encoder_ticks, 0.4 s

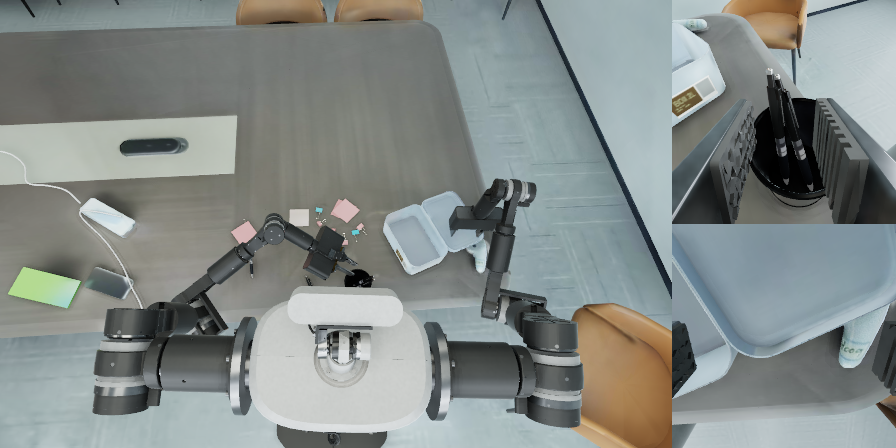R joints -69 75 100 -107 14 129 -6, 489 -422 150, 3 0 -100, 0 -100 0, 80. L joints -105 -89 142 -105 -59 74 51, 344 -40 167, -28 -82 -51, -94 34 -4, 27. Camera -109 20 1345, 46 -1 -89, 2 -100 2
1268,2906,3180,825,2204,3520,1983,80,855,1031,3664,848,1382,2888,2629,27

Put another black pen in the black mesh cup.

1268,2906,3180,825,2204,3520,1983,80,843,1042,3662,841,1377,2896,2641,27
